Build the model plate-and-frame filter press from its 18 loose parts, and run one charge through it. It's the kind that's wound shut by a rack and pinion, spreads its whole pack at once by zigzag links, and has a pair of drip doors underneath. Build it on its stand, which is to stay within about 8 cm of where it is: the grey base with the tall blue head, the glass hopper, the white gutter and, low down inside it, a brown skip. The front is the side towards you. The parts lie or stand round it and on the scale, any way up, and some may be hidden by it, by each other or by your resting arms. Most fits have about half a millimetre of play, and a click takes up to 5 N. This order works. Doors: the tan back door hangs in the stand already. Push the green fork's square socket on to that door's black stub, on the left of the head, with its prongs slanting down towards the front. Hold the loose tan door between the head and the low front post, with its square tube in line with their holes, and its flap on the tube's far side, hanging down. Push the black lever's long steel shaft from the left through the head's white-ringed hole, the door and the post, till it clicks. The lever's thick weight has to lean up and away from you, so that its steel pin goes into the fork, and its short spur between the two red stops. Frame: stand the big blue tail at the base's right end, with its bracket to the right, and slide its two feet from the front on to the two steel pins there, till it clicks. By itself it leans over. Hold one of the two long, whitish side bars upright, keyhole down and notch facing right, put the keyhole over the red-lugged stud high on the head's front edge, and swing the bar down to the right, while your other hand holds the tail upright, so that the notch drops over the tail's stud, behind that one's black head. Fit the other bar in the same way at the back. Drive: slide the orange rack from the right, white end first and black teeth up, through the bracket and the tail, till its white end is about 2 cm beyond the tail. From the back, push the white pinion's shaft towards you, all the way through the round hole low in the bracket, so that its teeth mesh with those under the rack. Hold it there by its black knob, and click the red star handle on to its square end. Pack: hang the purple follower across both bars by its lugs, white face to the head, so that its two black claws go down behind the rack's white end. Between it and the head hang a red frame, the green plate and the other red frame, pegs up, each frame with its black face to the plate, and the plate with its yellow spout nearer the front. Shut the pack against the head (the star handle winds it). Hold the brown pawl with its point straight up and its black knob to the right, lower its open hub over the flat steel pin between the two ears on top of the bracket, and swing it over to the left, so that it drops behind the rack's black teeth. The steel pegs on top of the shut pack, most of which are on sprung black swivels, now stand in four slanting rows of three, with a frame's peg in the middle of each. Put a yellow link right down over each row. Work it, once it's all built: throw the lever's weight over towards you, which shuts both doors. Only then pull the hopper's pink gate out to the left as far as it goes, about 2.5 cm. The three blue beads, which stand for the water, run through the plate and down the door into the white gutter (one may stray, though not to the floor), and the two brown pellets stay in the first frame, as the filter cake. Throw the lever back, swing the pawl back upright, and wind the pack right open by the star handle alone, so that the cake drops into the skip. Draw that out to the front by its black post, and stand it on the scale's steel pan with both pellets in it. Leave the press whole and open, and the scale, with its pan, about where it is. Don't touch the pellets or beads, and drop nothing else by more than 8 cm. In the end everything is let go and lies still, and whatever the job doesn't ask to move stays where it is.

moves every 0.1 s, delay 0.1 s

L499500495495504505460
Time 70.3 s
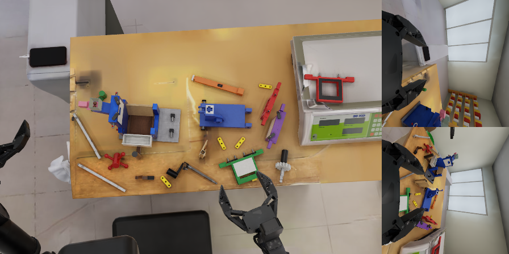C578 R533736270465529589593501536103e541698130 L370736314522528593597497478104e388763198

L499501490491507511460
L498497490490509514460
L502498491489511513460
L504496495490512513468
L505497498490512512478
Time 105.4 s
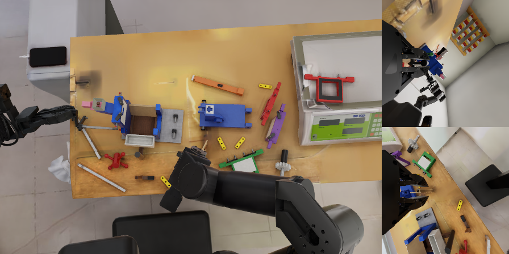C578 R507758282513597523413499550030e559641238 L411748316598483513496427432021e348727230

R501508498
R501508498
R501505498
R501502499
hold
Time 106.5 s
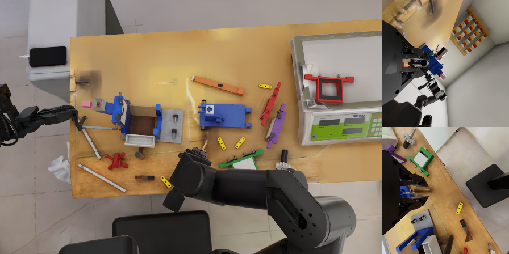C578 R508765282512596523413499549030e557642243 L411747316598483512496427432021e348727230

R502509501
R502508501
R501507501
R501505500
R501505501
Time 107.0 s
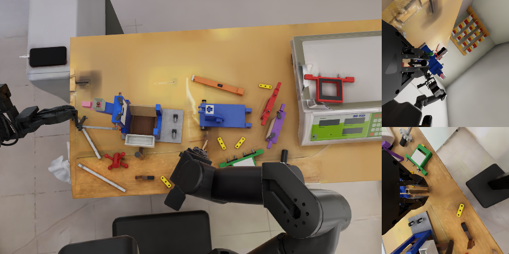C578 R509769283512597523413500549030e556644245 L411747316598483512496427432021e348727230

R501506501
R501505501
R501503500500500500470
R500501500500500500470
R500501499500500500478
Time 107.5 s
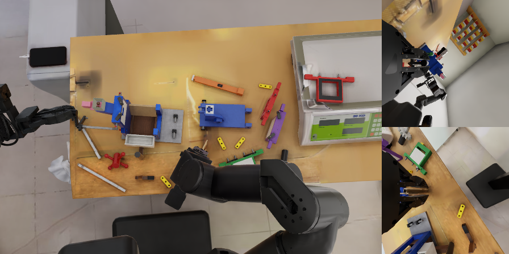C578 R509770284512596523413499549018e555645247 L411747316598483512496427432021e348727230

R500501499500500500487
R500501499500500500487
R500501499500499500487
hold
hold
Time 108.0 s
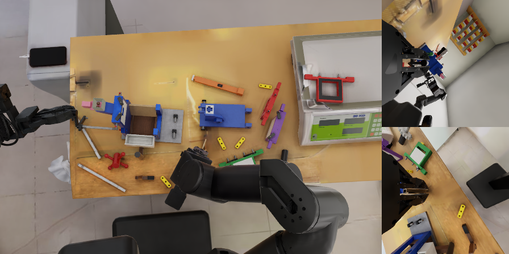C578 R509770284512596524412499548014e556645246 L411747316598483512496427432021e348727230

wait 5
R500489499
R500477499
R496467505501504507490
R493464508503508514490
R490467512503510517490
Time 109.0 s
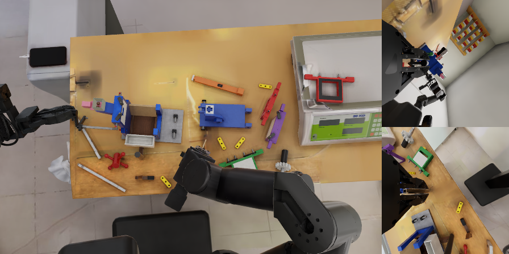C578 R508762283507597522414494550014e561643239 L411747316598483512496427432021e348727230

R486471513502509517490
R484475515501509517490
R483477515501509518490
R482480515500509518490e522526488
R481482515499509518490
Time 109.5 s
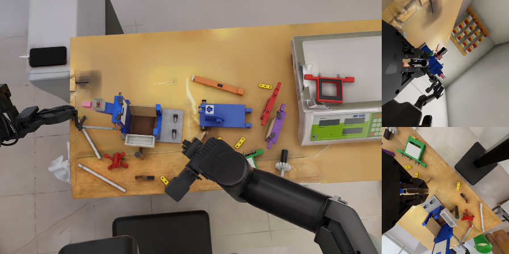C578 R500750288481595524428470563014e575651226 L411747316598483512496427432021e348727230

R480483515499508518490
R480485515498508517490
R480486515497508517490
R480487515496507517490
R480489514495507517490
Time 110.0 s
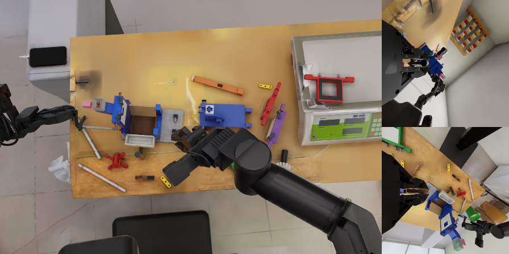C578 R489742295455586524450454574014e581661225 L411747316598483512496427432021e348727230

R480491514495507517490
R480492514494506517490
R481494513494506517490
R481496514493506517490
R481497512492505517490
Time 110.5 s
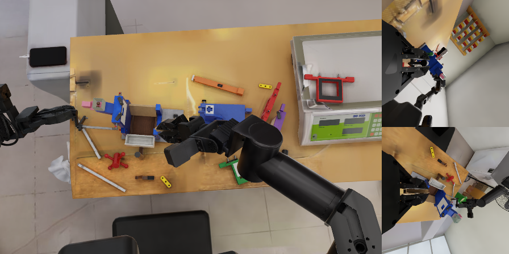C578 R479738300435573522472450582014e581666229 L411747316598483512496427432021e348727230

R482499512492505516490
R481500511491504516490
R481502510491503516490
R482505511491503515490
R483509509490503515490
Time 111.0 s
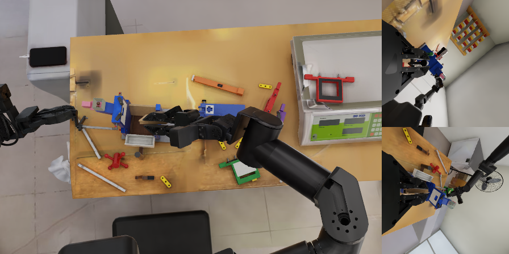C578 R468735306415550518495458591014e577671238 L411747316598483512496427432021e348727230

R483510507489502515490
R485517504489501515490
R487519502490500514490
R492518500493500509490
R495515498496500504490
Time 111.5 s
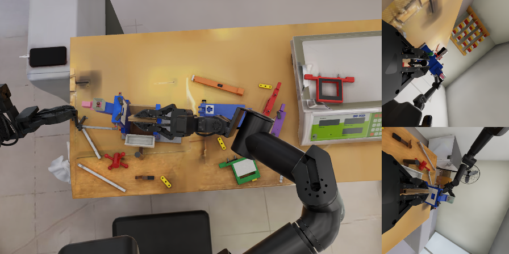C578 R460739309406530514506474596014e572679249 L411747316598483512496427432021e348727230

R496510498498500503490
R497509497
R498508498499501501490
R498505498
R498504498
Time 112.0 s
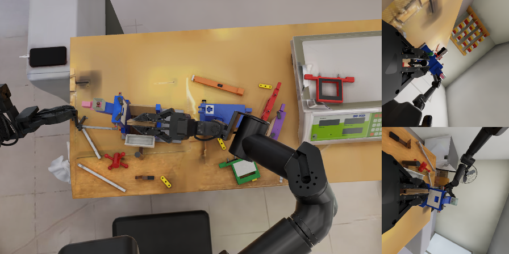C578 R458745307404526513508478597014e570684252 L411747316598483512496427432021e348727230

R498505497
R498506497
R498504498
R499502500
Re502505498
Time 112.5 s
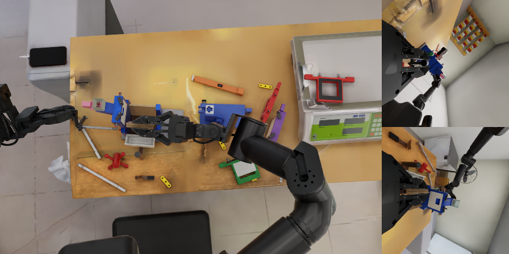C578 R457747306404526513508478597014e569686252 L411747316598483512496427432021e348727230

Re502504498
hold
hold
hold
R500499499496500500490
R499499499492500499490
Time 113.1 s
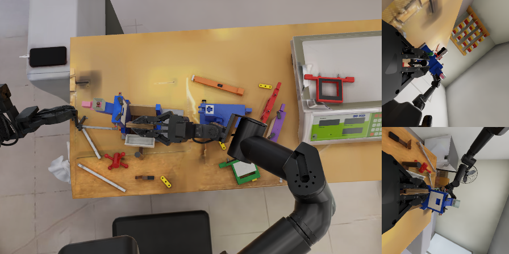C578 R457748306404526513508480598014e570686252 L411747316598483512496427432021e348727230

R499499500495500499490
hold
hold
hold
R499502497
R498503495
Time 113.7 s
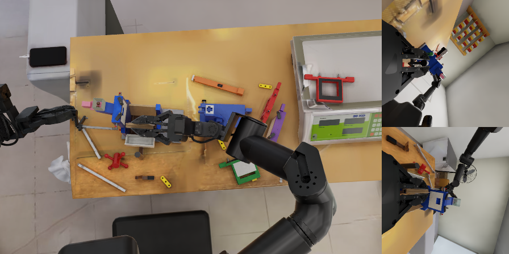C578 R457748306404527511507485599014e570685252 L411747316598483512496427432021e348727230

R498502496
R500503499
R500504499
R500505500
R500504501
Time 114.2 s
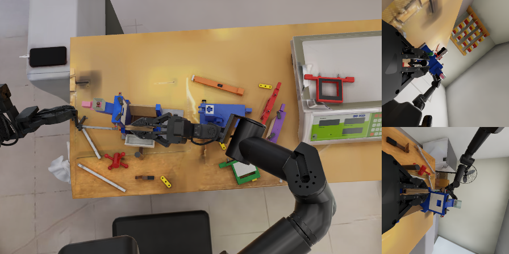C578 R457749304404527511507485599014e570686252 L411747316598483512496427432021e348727230

R500504501
R500504501
R500503501
hold
hold
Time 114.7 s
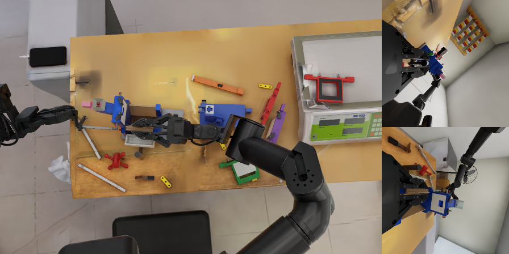C578 R457751304404527511507486599014e569687253 L411747316598483512496427432021e348727230

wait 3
R500502499
R500504498
R500504497
R500505497
R500506497
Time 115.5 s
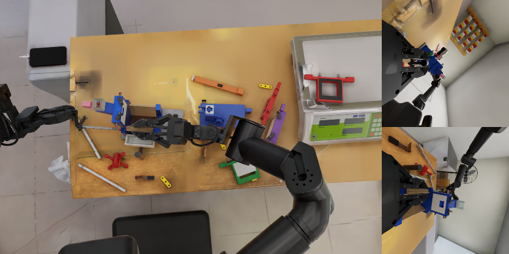C578 R457752304404527512508485599014e569687253 L411747316598483512496427432021e348727230

R500506497
R501504498
R501502499
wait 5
R500500499500500500507 L502501500
L505501499501500499490
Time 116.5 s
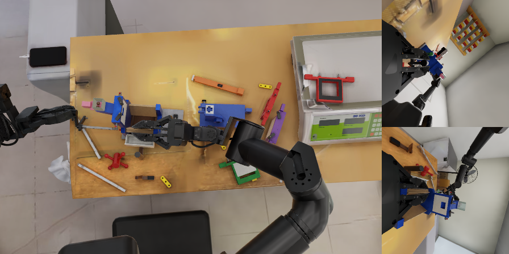C578 R457753303404527511507485599014e569688253 L411747316598483512496427432021e348727230

R500500500 L507501498502500498490
L507501498
L507501499
L506499500
L506499500
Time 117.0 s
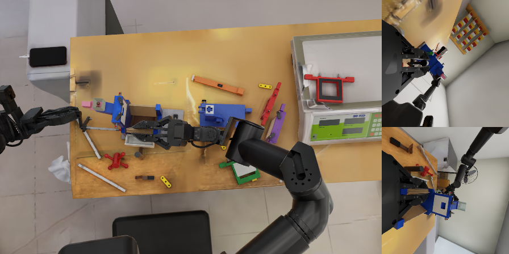C578 R457753303404527511507485599014e569688253 L414748315597481512494428431021e349728229

L506499500
L506500500
L506499500
L506500500
L506499500
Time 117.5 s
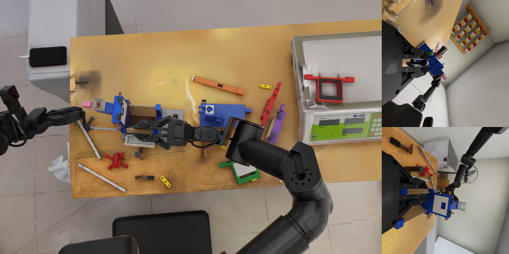C578 R457753303404527511507485599014e569688253 L417748315597481512494428431021e349729229

L506500500
L506499500
L504500500
hold
hold
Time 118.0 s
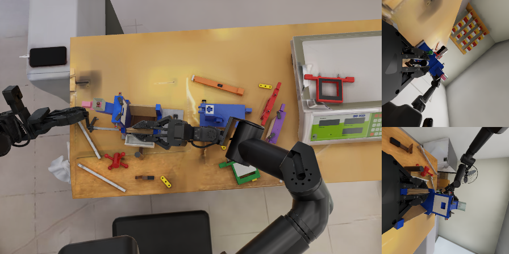C578 R457753303404527511507485599014e569688253 L419748315597481512494428431021e350729229

hold
L503500500
L506500500
L505500500
L504500500
L505500500
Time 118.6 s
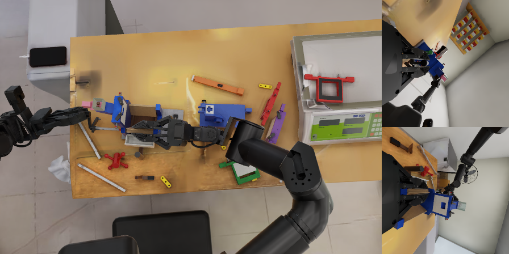C578 R457753303404527511507485599014e569688253 L421748315597481512494428431021e350730229

L506500500
L505500499
L505500499
L505500499
L503500500
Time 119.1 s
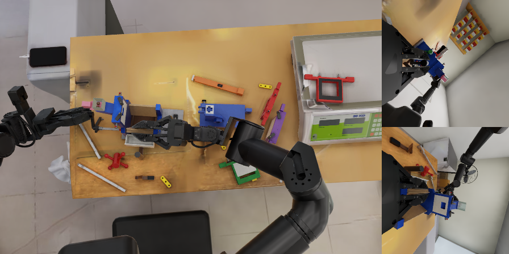C578 R457753303404527511507485599014e569688253 L424748315597481512494428431021e350730229

hold
hold
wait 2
L503501499500501499490
L506500499
L512500499
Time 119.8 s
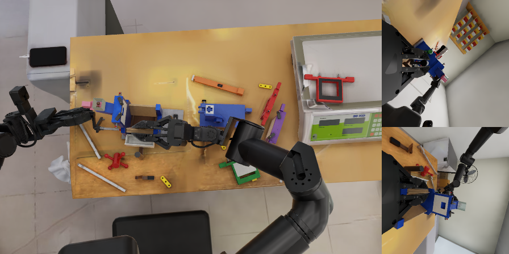C578 R457753303404527511507485599014e569688253 L424748315597480512494428431021e351731229

L518500498
L520500497
L519500497
L512500498
L510500498
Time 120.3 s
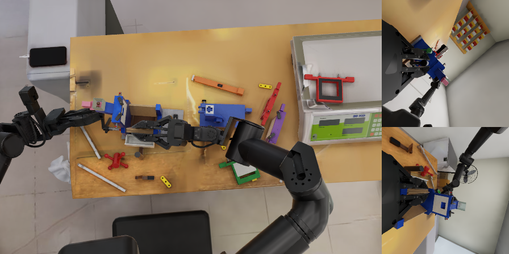C578 R457753303404527511507485599014e569688253 L432748314597480512494428431021e352733229

L511500498
L512500497
L510500497
L509500497
L509500498
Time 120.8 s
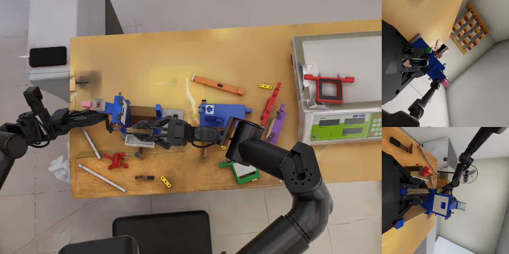C578 R457753303404527511507485599014e569688253 L435748314597480512494428430021e353733229

L509500498
L509500497
L509501497
L509501497
L507500497
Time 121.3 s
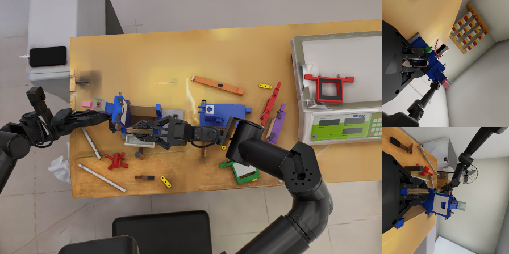C578 R457753303404527511508485599014e569688253 L438748314597480512494428430021e353734229

L505500497
L504501497
L504501497
L503501497
L503500497
L503500498
L503501498
L502501498
L502501498
L502500498
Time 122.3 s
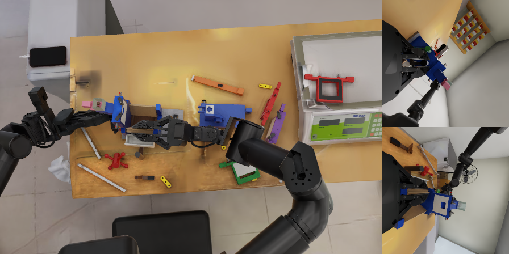C578 R457753303404527511507485599014e569688253 L439748314597480512494428430021e354734229

L502500498
L502501498
L502501498
L502500498
R499499500 L502500497
R499499499 L502500497
L503500497
L505500497
R499499500 L506500497
L506500497
R498498499 L507500497
R498498499 L508500497
